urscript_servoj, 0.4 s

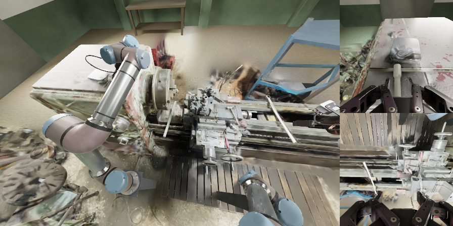R joints 46 -127 110 -95 -70 -40, 375 -505 632, 50 -1 -87, 0 100 -1, 87. L joints 73 -73 55 -57 -50 71, 605 581 682, 1 67 -74, 100 -4 -3, 50. Camera 31 77 1162, 54 14 -83, 14 -99 -7
servoj([0.7973, -2.2185, 1.9234, -1.6611, -1.2256, -0.7035]) # right
rq_move(2) # right
servoj([1.2711, -1.2780, 0.9546, -0.9941, -0.8658, 1.2446]) # left
rq_move(110) # left

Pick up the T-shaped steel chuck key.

servoj([1.2790, -1.2909, 0.9949, -1.0274, -0.8643, 1.2527]) # left
rq_move(108) # left
